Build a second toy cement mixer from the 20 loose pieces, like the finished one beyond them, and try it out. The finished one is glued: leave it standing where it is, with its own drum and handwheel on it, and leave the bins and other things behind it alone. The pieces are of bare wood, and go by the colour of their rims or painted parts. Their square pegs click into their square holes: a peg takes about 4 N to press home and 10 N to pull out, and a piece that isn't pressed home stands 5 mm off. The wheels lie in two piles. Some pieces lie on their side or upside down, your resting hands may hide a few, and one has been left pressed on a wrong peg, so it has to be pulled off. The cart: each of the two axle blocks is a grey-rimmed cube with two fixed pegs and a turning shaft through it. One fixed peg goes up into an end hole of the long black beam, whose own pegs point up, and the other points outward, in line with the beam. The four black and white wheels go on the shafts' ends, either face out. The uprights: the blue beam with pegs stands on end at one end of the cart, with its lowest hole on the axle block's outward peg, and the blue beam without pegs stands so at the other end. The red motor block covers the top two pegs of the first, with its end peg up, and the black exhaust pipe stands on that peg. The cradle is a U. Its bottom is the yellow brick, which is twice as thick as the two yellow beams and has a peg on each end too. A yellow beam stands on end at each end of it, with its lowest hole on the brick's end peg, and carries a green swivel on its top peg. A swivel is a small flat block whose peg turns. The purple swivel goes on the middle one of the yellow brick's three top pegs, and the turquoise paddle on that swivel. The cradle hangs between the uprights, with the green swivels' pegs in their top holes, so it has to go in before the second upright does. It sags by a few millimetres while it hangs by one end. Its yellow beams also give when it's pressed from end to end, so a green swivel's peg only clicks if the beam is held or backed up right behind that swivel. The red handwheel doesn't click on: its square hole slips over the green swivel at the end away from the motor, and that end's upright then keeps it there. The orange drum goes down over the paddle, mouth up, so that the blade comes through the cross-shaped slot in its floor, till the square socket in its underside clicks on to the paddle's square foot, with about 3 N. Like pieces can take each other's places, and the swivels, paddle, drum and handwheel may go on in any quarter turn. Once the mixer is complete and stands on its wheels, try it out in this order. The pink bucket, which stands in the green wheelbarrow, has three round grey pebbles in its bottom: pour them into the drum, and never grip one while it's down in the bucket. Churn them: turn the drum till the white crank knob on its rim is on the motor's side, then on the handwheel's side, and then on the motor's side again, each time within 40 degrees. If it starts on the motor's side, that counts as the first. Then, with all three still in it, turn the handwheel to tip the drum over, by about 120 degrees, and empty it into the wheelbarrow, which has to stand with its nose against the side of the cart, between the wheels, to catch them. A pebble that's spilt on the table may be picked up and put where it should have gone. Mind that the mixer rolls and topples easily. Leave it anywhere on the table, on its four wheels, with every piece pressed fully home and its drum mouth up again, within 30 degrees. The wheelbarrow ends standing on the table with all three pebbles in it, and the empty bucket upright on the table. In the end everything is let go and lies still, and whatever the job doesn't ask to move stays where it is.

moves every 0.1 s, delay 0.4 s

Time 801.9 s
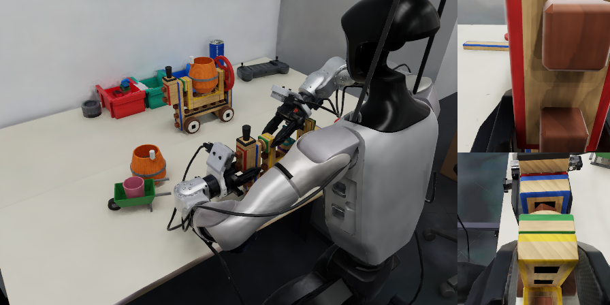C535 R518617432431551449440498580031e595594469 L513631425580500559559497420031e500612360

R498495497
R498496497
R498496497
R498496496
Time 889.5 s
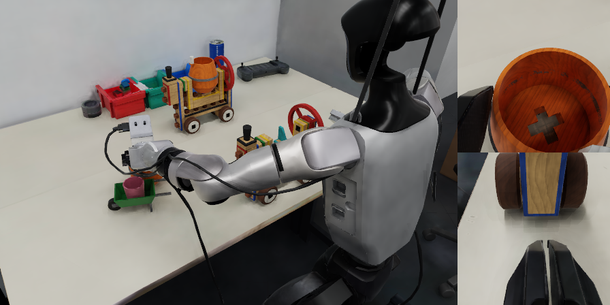C535 R557647461423532446441494581004e612598466 L448636444483553583597496523071e492602378

hold
hold
R495486501497502500500 L503487500500501500490
R491471502493504500500 L504473500500502500490
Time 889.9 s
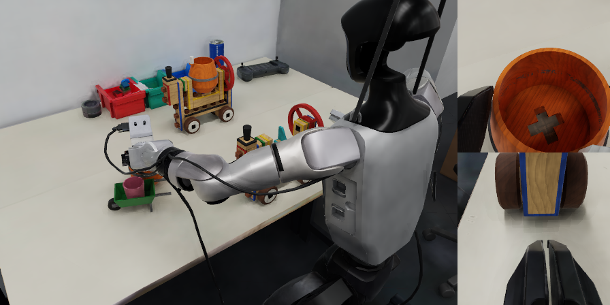C535 R557647461423532446441494581004e612597466 L448636444483553583597495523071e492601377

R484452503488507499500 L522461499500511500490
R482444502485509499500 L537457499501518500490
R480437501482509498500 L554456498501526500490
R479436499481509498500 L564456499502530499490
R477436499480509499500 L567454498502532499490
R475436500480509500500 L568452498502533499490
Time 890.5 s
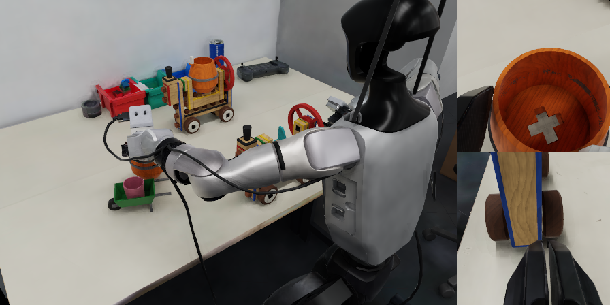C535 R553635464419528449446499584004e614590465 L451628443488554583599496517071e492597375

R475446499481507503500 L566452497502533500490
R475455498483507505500e501498499 L565454494501532500490
R477462496486505507500e500502501 L564455493500532500490
R478460494489504509500 L562456492500531500490
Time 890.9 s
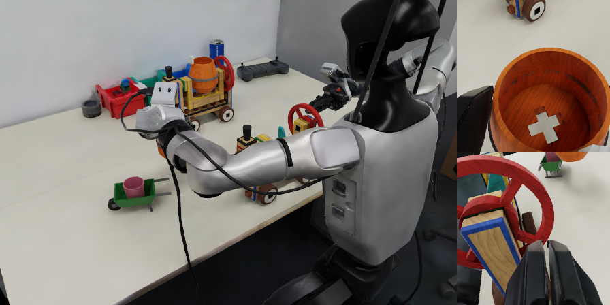C535 R545610467413518455458518589004e619578462 L473610442522554582597496477071e492588369

R491452483495499506500 L563461492499532500490
R503449472499495501500 L565467491499533500490
R520458463512495496500 L568482491499534500490
R529463459525496494500 L570497491498535500490
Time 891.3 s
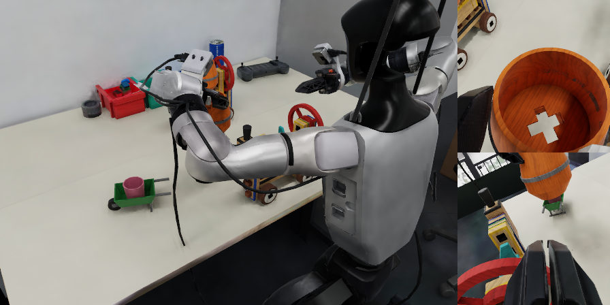C535 R539599466409506459463532587004e620577460 L492595442549552570583496445071e493584370

R531486466534502493540 L562507492498532500490
R526520476530507491540 L553509492499528499490
R519530488527509493540 L531513495500516499490
R515527492523508495540 L517515497501509499490
